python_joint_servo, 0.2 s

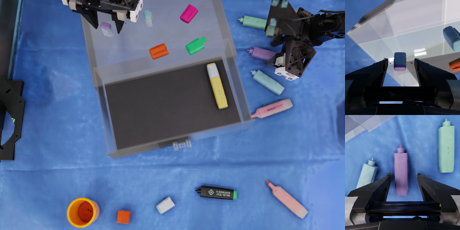R joints -42 5 57 56 12 -80, 173 -208 15, 12 43 -90, 97 -26 1, 46. L joints 37 9 15 -8 74 -35, 191 167 120, -18 5 -98, -26 -97 0, 46. Camera -166 1 782, 23 3 -97, 1 -100 -3
right.servo_j([-0.730, 0.079, 0.988, 0.984, 0.204, -1.389])
right.gripper.move(0.046)
left.servo_j([0.647, 0.165, 0.260, -0.141, 1.286, -0.608])
left.gripper.move(0.046)

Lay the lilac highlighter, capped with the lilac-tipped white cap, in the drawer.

right.servo_j([-0.715, 0.082, 0.984, 0.944, 0.206, -1.341])
right.gripper.move(0.042)
left.servo_j([0.648, 0.169, 0.275, -0.143, 1.278, -0.597])
left.gripper.move(0.043)
